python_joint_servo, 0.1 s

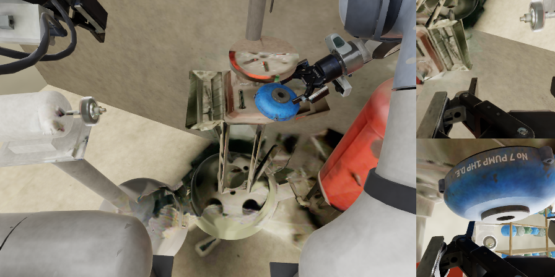R joints -1 45 -22 -94 58 83 -155, 558 -196 942, -23 84 -49, -95 -30 -6, 88. L joints 4 -63 7 -159 3 126 9, 349 267 1250, 49 1 -87, 2 100 2, 88. Camera -39 6 1472, 60 6 -80, 6 -100 -3
right.servo_j([-0.024, 0.779, -0.378, -1.632, 1.005, 1.446, -2.701])
right.gripper.move(0.088)
left.servo_j([0.073, -1.101, 0.114, -2.776, 0.046, 2.193, 0.154])
left.gripper.move(0.088)

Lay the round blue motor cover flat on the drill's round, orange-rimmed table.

right.servo_j([-0.063, 0.796, -0.337, -1.646, 1.058, 1.442, -2.757])
